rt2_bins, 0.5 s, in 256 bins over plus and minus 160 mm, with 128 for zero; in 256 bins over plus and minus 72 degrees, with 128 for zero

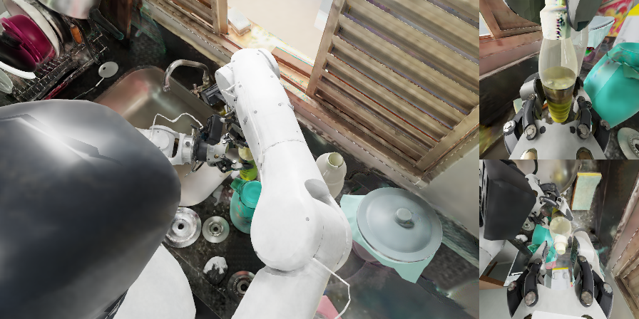R 449 60 366, 0 -1 -100, 97 -25 1, 43. L 454 53 275, 56 -83 2, -83 -56 0, 50. Camera 125 -183 1179, 31 26 -92, 64 -77 0

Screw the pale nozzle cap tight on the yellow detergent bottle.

0 128 128 128 129 128 145 255 128 128 128 128 128 128 239
